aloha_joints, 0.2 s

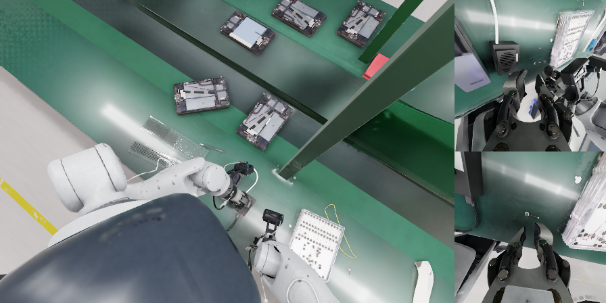R joints 23 -73 -62 -117 40 30 9, 287 -117 50, 13 12 -98, 64 -76 -1, 17. L joints 100 -89 -72 -125 54 45 -72, 293 31 122, 31 -53 -79, 40 -68 62, 16. Camera 199 14 1029, 14 24 -96, 85 -52 0
[1.739, -1.552, -1.255, -2.183, 0.949, 0.789, -1.259, 0.13, 0.404, -1.272, -1.077, -2.034, 0.699, 0.520, 0.152, 0.14]

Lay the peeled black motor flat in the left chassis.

[1.739, -1.552, -1.255, -2.183, 0.949, 0.789, -1.259, 0.14, 0.516, -1.186, -1.159, -2.125, 0.650, 0.478, 0.157, 0.14]
